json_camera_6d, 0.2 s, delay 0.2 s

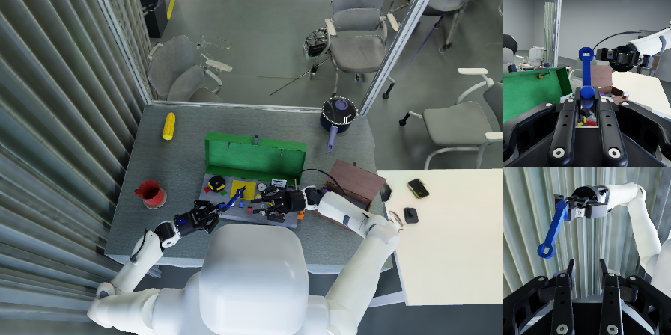R 13 131 1018, -97 11 -22, 20 86 -47, 34. L -102 140 1066, 89 -40 20, 44 72 -54, 18. Camera 1273, 1 -47 -88
{"right": {"position": [0.013, 0.131, 1.018], "rotation": [-0.137, 0.503, 0.854, 0.202, 0.858, -0.473], "gripper": 0.034}, "left": {"position": [-0.102, 0.140, 1.066], "rotation": [-0.072, -0.571, -0.818, 0.442, 0.717, -0.539], "gripper": 0.018}}

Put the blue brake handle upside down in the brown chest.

{"right": {"position": [0.013, 0.131, 1.018], "rotation": [-0.137, 0.503, 0.853, 0.203, 0.858, -0.473], "gripper": 0.034}, "left": {"position": [-0.090, 0.154, 1.039], "rotation": [-0.200, -0.454, -0.868, 0.248, 0.834, -0.493], "gripper": 0.000}}
